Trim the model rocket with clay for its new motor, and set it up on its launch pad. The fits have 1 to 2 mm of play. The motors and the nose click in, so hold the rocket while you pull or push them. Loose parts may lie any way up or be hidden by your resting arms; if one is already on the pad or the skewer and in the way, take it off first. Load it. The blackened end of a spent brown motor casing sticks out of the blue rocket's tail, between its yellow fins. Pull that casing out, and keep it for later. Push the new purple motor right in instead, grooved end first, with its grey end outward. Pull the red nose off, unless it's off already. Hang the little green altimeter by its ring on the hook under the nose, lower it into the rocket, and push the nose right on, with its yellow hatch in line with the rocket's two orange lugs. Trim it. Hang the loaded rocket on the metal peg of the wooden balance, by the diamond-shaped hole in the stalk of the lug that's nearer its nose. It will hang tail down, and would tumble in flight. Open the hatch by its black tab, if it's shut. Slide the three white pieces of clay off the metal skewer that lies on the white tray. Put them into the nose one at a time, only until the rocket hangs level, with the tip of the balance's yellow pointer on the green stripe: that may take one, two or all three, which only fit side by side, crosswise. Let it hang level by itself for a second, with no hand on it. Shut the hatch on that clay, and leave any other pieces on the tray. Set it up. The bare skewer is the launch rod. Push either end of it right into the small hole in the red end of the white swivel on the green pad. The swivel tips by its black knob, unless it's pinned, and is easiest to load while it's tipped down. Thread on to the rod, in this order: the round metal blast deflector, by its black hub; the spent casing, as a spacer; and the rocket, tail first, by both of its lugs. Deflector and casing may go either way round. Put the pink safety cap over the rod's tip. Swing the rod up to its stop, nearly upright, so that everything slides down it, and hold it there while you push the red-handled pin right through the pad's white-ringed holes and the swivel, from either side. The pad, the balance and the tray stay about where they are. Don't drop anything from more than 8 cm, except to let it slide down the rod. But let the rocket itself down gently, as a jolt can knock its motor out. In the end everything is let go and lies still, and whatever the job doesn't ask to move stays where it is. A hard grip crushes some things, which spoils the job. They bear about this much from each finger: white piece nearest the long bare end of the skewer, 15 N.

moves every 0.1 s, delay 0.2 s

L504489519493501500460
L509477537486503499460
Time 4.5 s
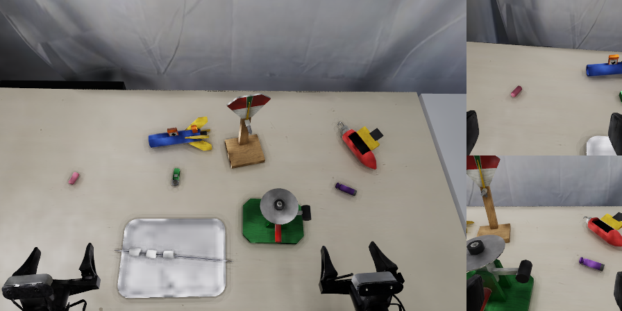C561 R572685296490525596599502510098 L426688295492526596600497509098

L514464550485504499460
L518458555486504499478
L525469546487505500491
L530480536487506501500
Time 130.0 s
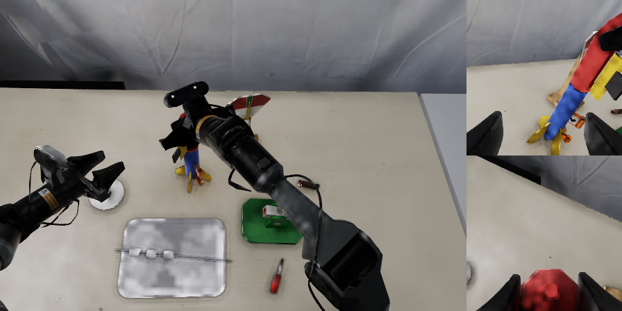C561 R485665358460569560583500555042 L447674339563526573577467445060

hold
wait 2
R499495501
R500490500
R499489501500496500490
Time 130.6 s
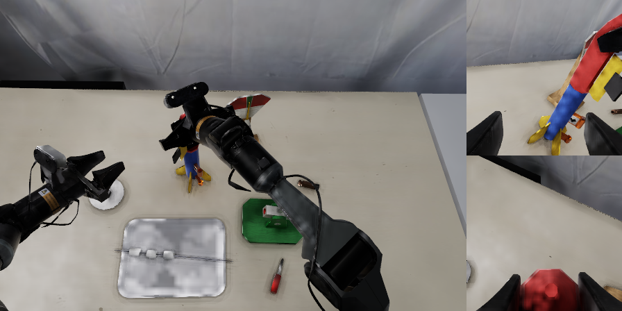C561 R485665358460569560583500555042 L447674339563526573577467445060

R498488503501493500490
R498489506501488501490
R497489508502486501490
R497489509502484502490
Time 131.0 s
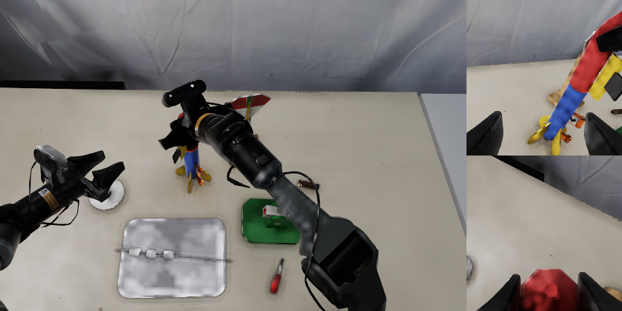C561 R484665359457570557580499561042 L447674339563526573577467445060

R496489508502484502490
R495489508502483502490
R495489508502483501490
R495490507501484501490
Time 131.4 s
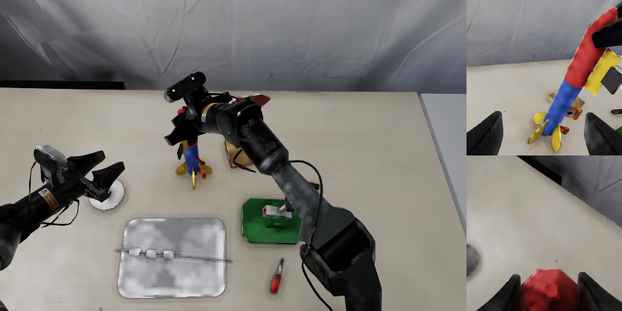C561 R483665362448570549568500573042 L447674339563526573577467445060

R495491506501485502490
R497493503501490502490
R498496501502494502490
R498499500502497502490
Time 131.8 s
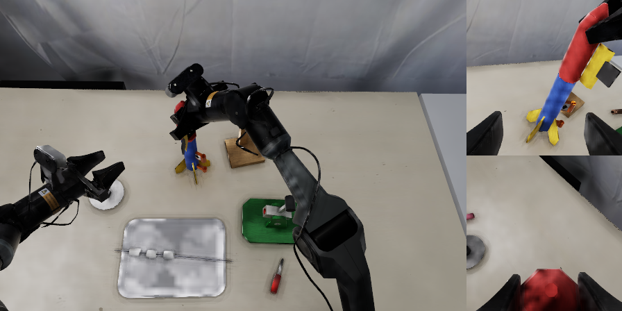C561 R482665365441570539556500583042 L447674339563526573577467445060

R498501500
hold
hold
hold
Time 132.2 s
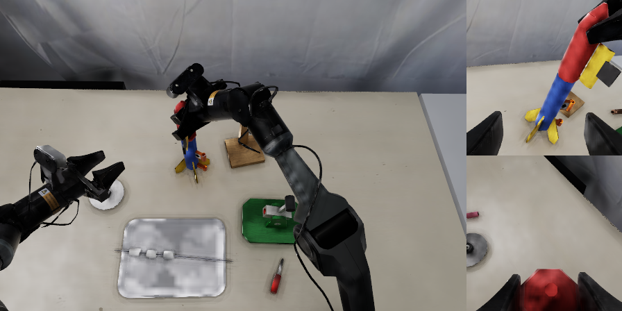C561 R482665365440569539554499584042 L447674339563526573577467445060

hold
hold
hold
hold
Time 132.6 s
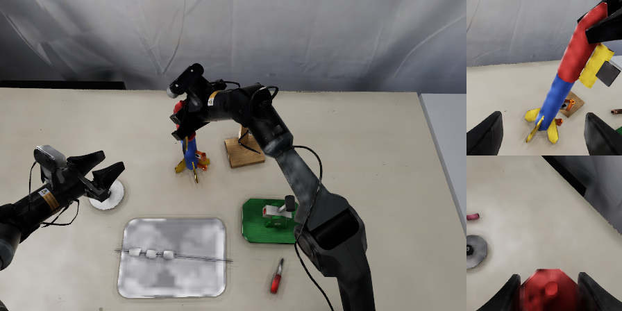C561 R481665365439569539553499585042 L447674339563526573577467445060

hold
R501501499499498500490
R502502499499497500490
R503503498499495499490
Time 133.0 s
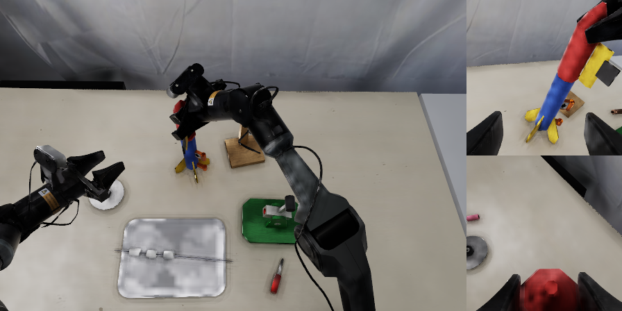C561 R481665365438568539553499585042 L447674339563526573577467445060

R503503497499494499490
R504503497499494499490
R504504496499493499490
R503503497499495499490
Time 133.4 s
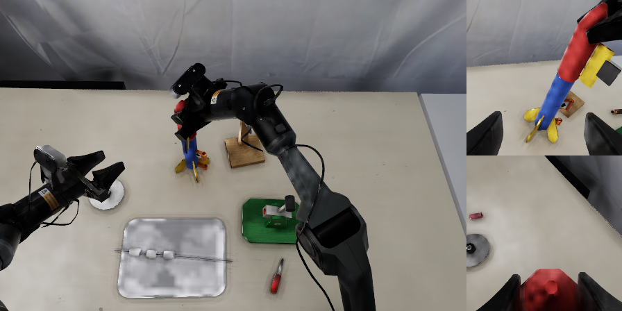C561 R482665365436568536549500587042 L447674339563526573577467445060

R502503497499497498490
R501503497
R501503497
R501503497
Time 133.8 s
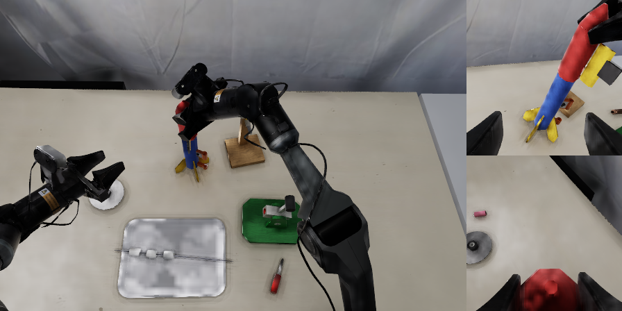C561 R483665365435567535547499589042 L447674339563526573577467445060

R501503497
R501503498
R501502499
R501502499
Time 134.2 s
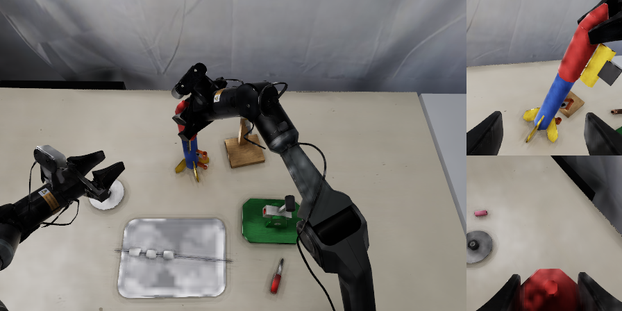C561 R482665365435568534546499589042 L447674339563526573577467445060

R501502499
R501502499
R501502499
R501502499
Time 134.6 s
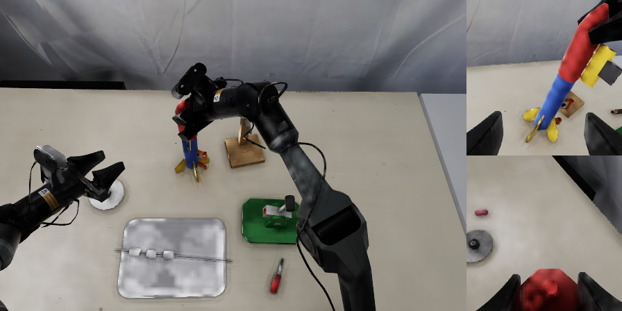C561 R482665365435568534546499589042 L447674339563526573577467445060

hold
hold
hold
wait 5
R500501500499500500517
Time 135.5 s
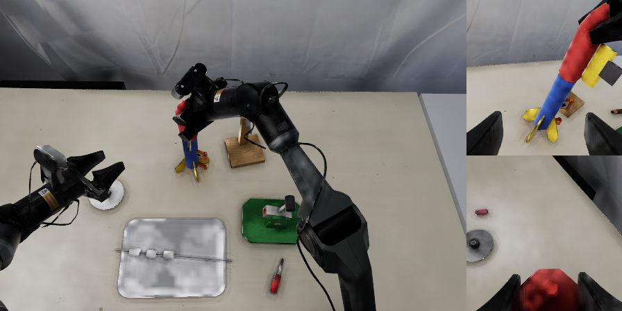C561 R483665364435568534546499589042 L447674339563526573577467445060

R500501500500500500517
R500501500500500500514
R497492504503501503500
R497492504503501503500
R498492504502500503500
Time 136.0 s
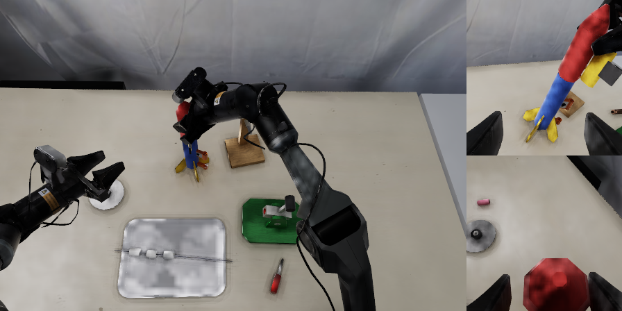C561 R484668363437571531545501589057 L447674339563526573577467445060

R498492503502500502500
R498492502
R499492502
R507485498
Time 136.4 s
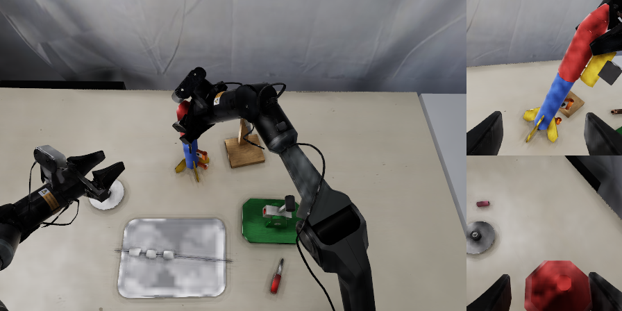C561 R483668364437571531545501589057 L447674339563526573577467445060

R515478493
R520477485502501502500
R523479478502502502500
R517493469503504503500
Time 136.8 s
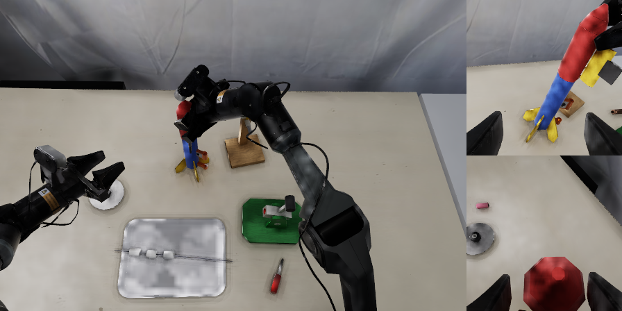C561 R486664362436570533545500589057 L447674339563526573577467445060

R511504465505506505500
R507511462506507505500
R503506473505505504500
R502506473505505505500
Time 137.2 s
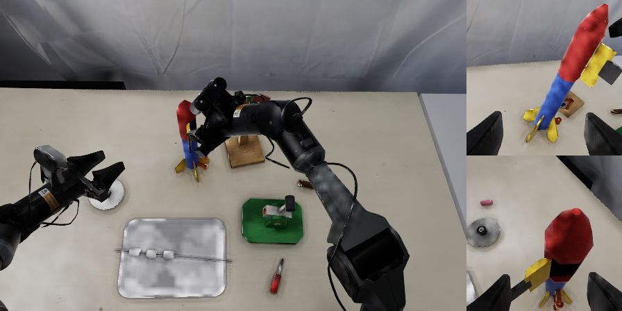C561 R493664351436566539551499586057 L447674339563526573577467445060

R504507469505506505500
R505511463506507506500
R503508471505505504500
R502509471505506505500
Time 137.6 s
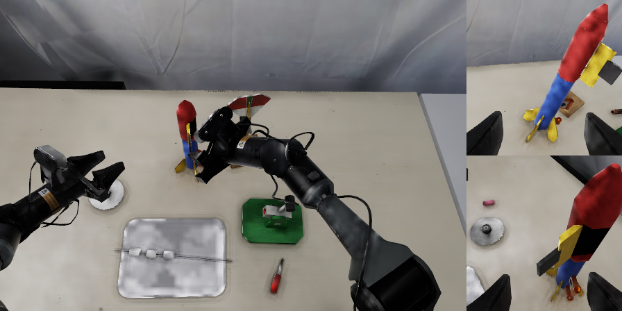C561 R494668341436561546556497583057 L447674339563526573577467445060

R503510468506507506500
R504513466507508506500
R499516468509510508500
R494518472510513510500
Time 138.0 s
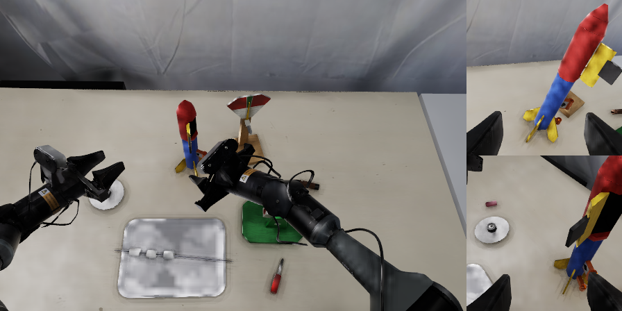C561 R495673330436555554562495578057 L447674339563526573577467445060

R490519486512516512500
R486517499514517514500
R488515518514516513500
R494516531513516512500
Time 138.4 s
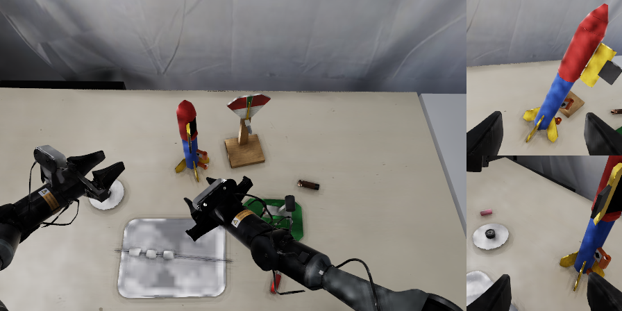C561 R491679323441540570574493567057 L447674339563526573577467445060

R498512530509512510500
R497509531509510509500
R496506536509509509500
R497505539509510509500
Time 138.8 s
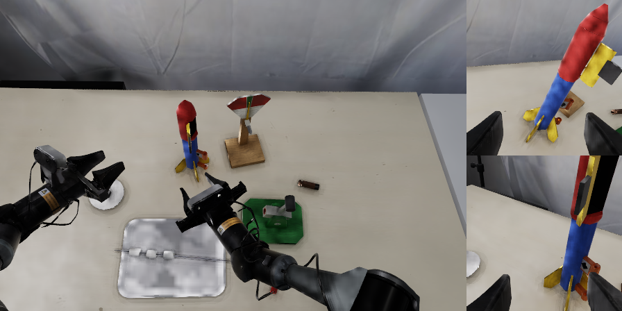C561 R490686333450527582585494553057 L447674339563526573577467445060

R498503530507507508500
R498502525507506507500
R497501522506505506500
R497501521506504505500
